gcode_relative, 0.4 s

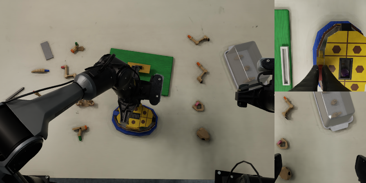R 229 -312 196, 40 -2 -92, -6 -100 0, 99. L 242 6 90, -3 -20 -98, -98 18 -1, 6. Camera 7 -7 865, 33 1 -94, 0 -100 -1

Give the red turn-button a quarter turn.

T1 G91 G1 X0.0 Y0.0 Z0.0 A0.0 B0.0 C0.0 S99.5
T2 G91 G1 X0.8 Y1.1 Z-2.0 A0.3 B0.0 C-0.4 S18.6
